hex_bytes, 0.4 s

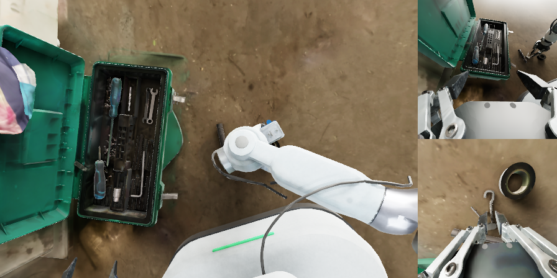R 0 837 -28, 0 100 0, 49 0 -87, 19. L -353 555 -295, 0 64 76, 100 0 1, 101. Camera 849, -15 99 -2, 99 15 0

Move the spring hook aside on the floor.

80A7F77FF800800800FFF800800800800800800000
